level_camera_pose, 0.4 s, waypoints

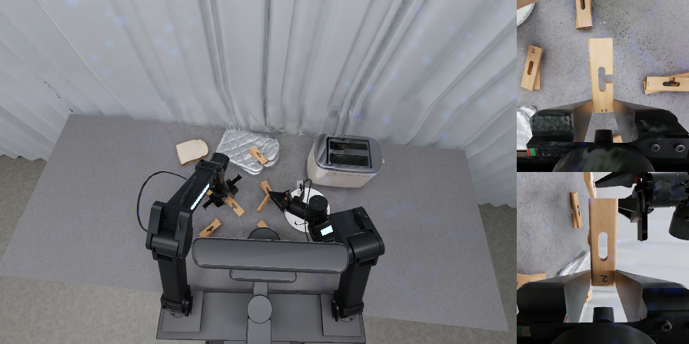R 61 908 292, -83 23 51, -19 -97 13, 27. L -101 947 287, 20 98 -8, -75 10 -65, 27. Camera 1054, 1 92 39, 100 -1 0
R515727323417523551481403513027 L475737322520598492425510435027

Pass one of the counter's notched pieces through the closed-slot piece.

R515727323418523552481403512015 L483732325527596488488491401015
